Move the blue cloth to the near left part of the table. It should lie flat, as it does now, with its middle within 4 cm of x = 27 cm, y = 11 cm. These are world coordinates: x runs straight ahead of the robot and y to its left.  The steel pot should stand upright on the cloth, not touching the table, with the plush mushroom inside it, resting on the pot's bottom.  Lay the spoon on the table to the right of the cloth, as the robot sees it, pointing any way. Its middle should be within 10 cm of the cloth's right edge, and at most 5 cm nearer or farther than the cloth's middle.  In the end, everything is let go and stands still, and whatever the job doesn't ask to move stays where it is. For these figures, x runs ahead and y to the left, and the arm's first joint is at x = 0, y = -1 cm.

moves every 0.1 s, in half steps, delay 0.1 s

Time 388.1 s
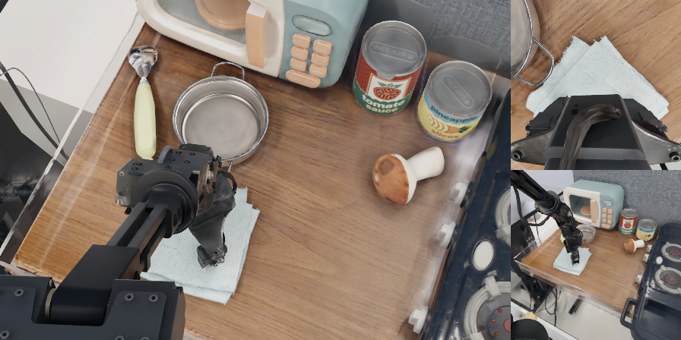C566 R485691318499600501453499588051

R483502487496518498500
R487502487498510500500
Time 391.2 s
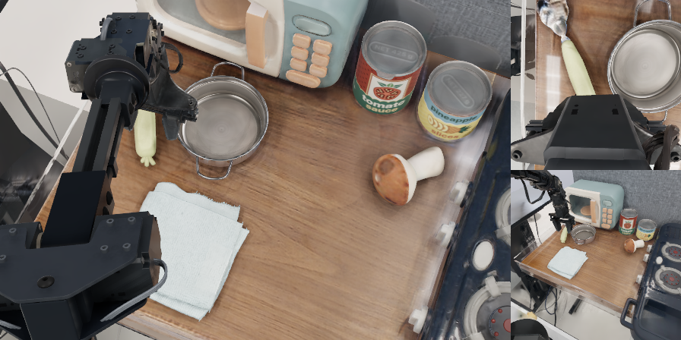C566 R471681344502600499402502519036

R492494534502462502495
R492498532502476502500
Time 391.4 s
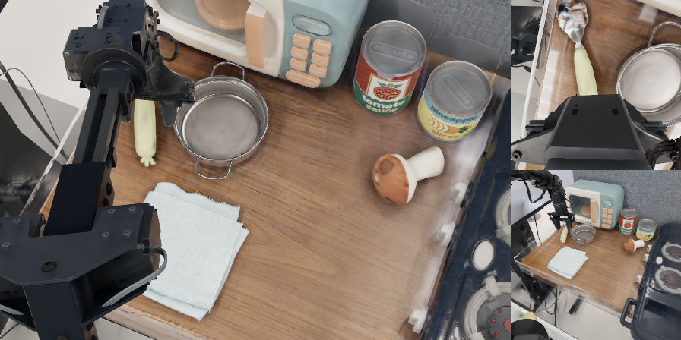C566 R470682347502600499400502504033

R494502530504490502500
R496504526
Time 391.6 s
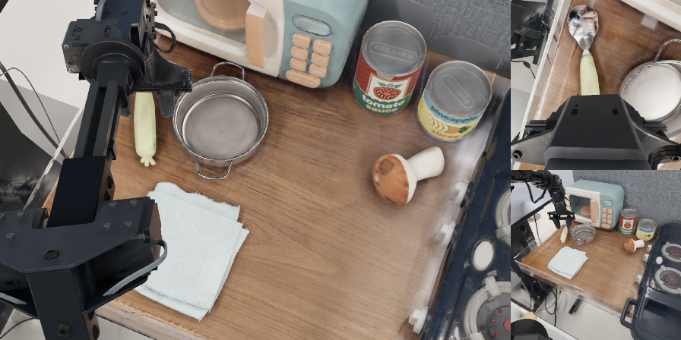C566 R469682349502600499400502498031

R497500524
R495500522502496502500
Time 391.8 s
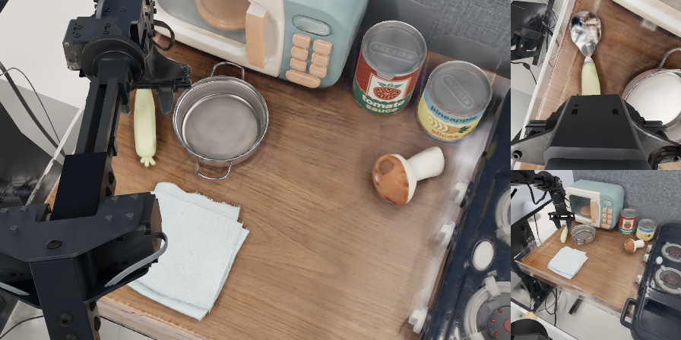C566 R468683351502600499400502497031

R495500520
R497498520
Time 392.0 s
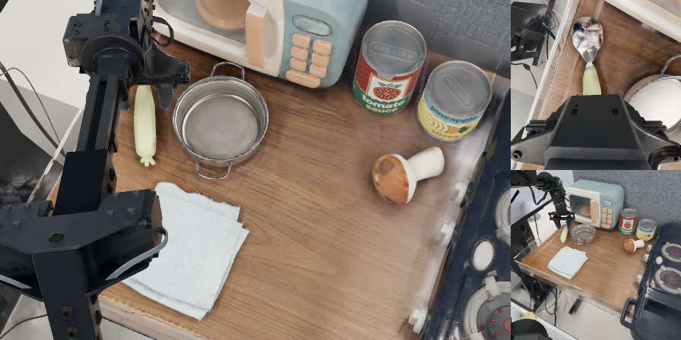C566 R468684352502600499400502496031

R497498518502496502500
R497494514
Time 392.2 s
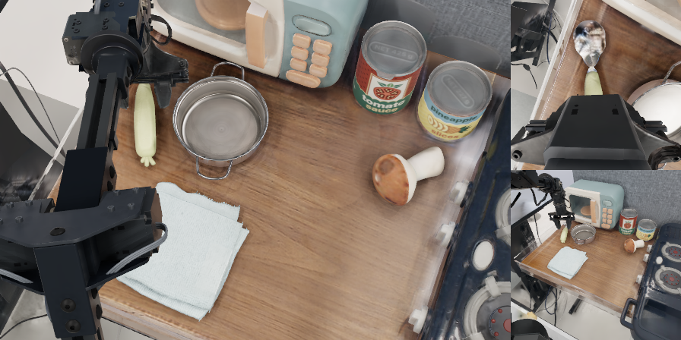C566 R468685353502600499400502495031

R499492510
R499490510
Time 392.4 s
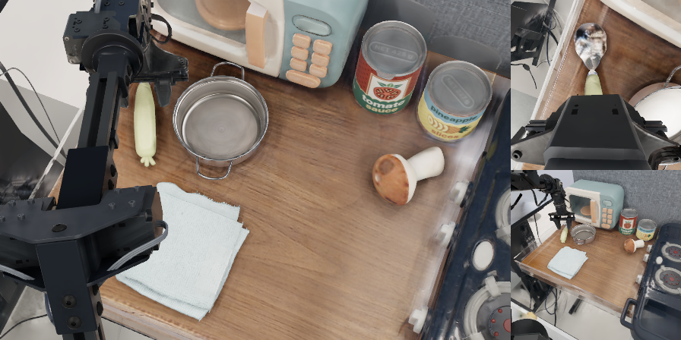C566 R467686353502600499400502494031

R499488510
R502488508
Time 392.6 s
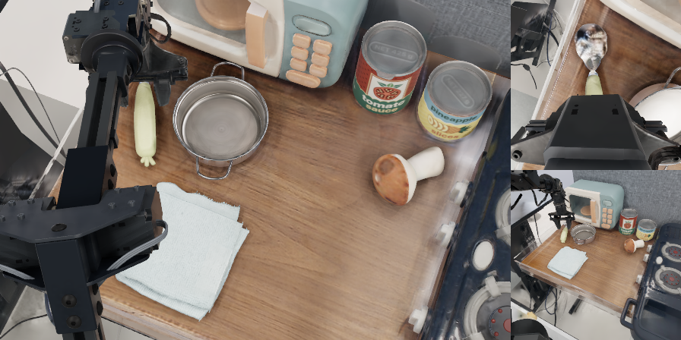C566 R467686354502600499400502494031

R502490508
R502492506
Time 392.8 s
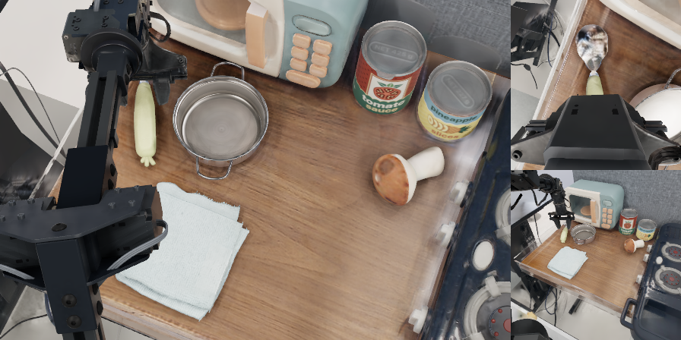C566 R467685354502600499400502494031

R502494504
hold
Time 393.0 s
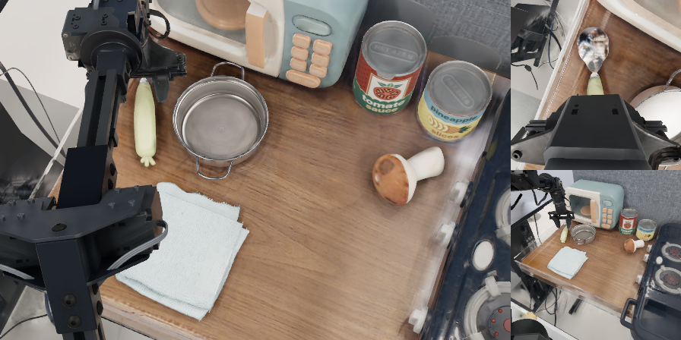C566 R467685354501600500400501494031

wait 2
R502516500
R500532500
R500542500
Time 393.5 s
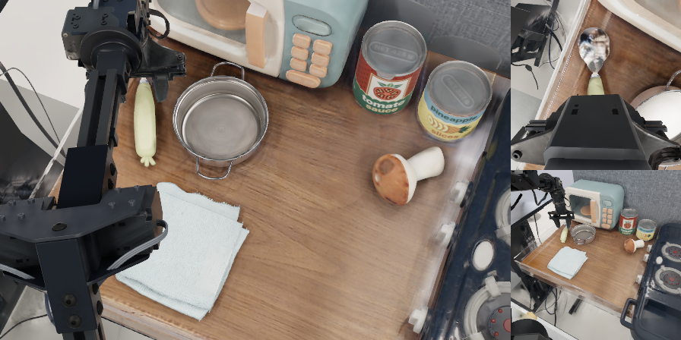C566 R467685354501600499400501493031

R502544500
R502528500500500500469
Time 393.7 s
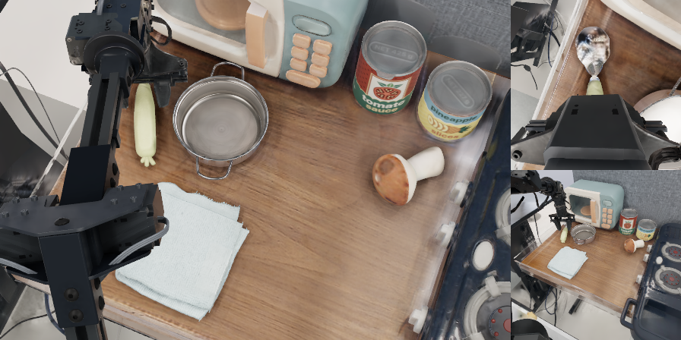C566 R467689355501600499400501493031

R502516498500500500469
R502508500502500500481
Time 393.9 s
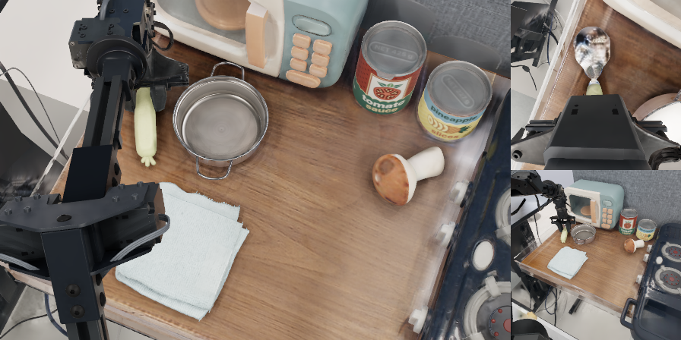C566 R467690355501600499400501493019

R502506500502502500481
R500506500502502500481
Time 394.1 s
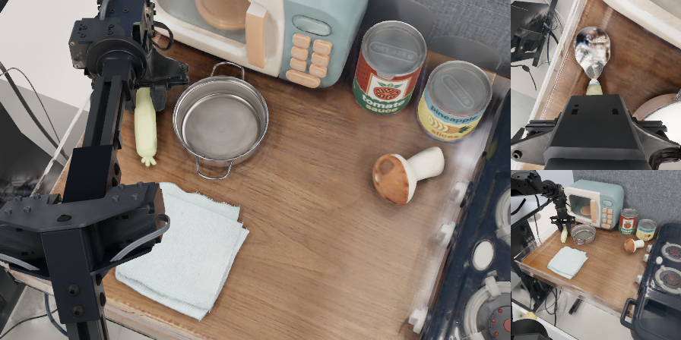C566 R467690355501600499400501493019

R500486500
R502464502
R504448500
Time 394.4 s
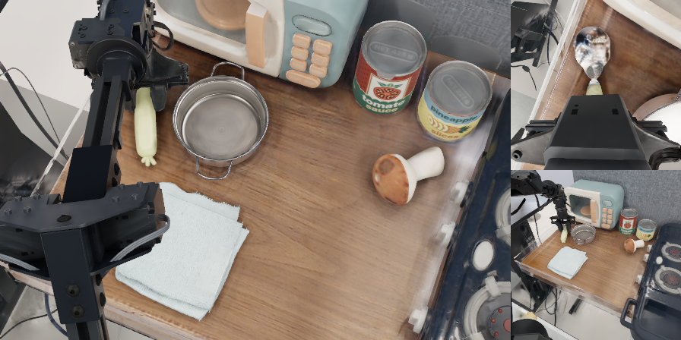C566 R467690355501600500400501493019

R502438502
R500452502
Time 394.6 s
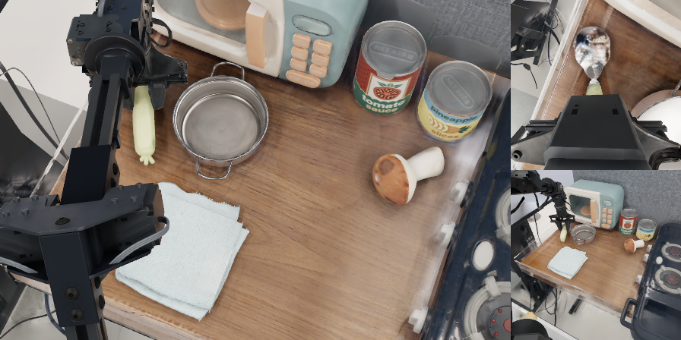C566 R467687354501600498400501493019

R502474504
R502486502
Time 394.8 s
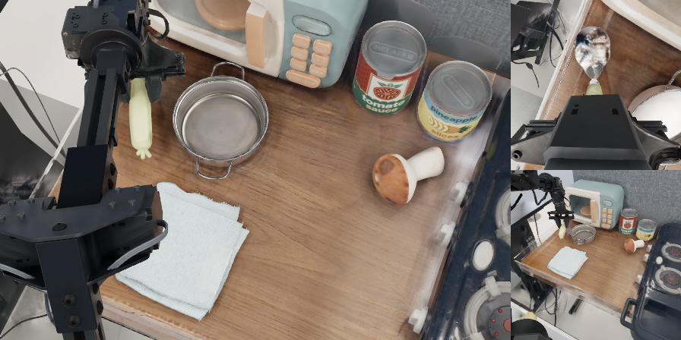C566 R467684354501600499400501493019

R502486502
R502486502
R504486502
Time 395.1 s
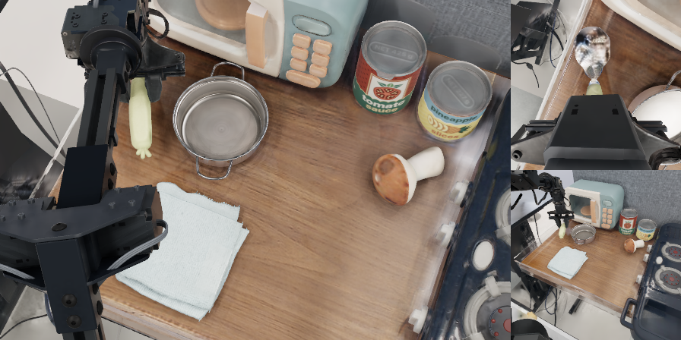C566 R467684354501600499400501493019

R504488502
R502490502
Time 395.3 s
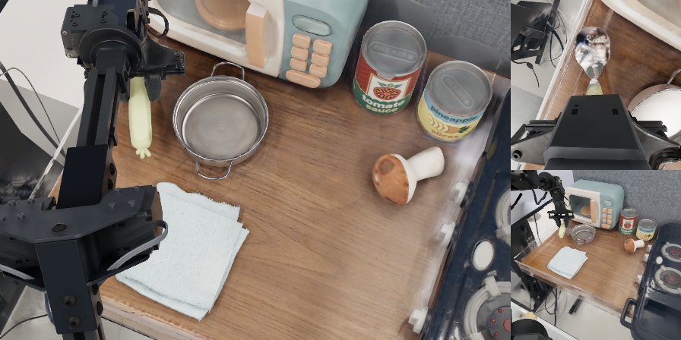C566 R467684354501600499400500493019

R502496500
hold
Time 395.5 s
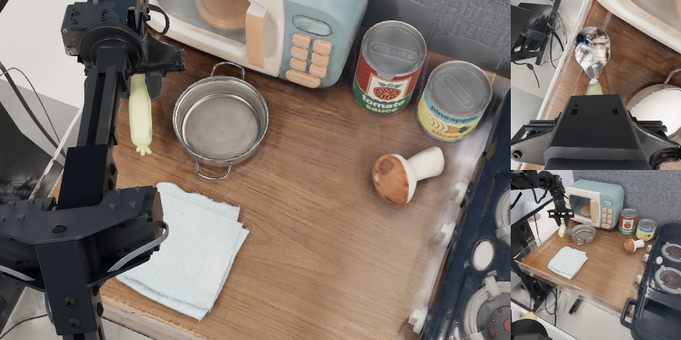C566 R467683354501600499400500493019

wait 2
R509488489
R517478477
